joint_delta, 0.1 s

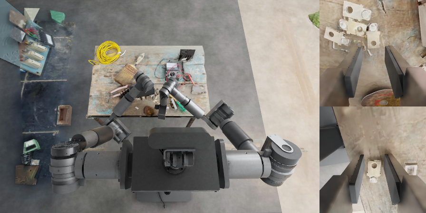R joints 146 -107 -138 -61 33 111 -26, 366 17 12, 0 -1 -100, 99 -17 0, 19. L joints -114 -105 133 -90 -7 117 -60, 460 149 27, 0 -1 -100, 21 -98 1, 22. Camera -43 55 1203, 35 -1 -94, 0 -100 1

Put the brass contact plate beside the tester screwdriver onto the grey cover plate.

R500500500500500500499495 L500500500500500500500499
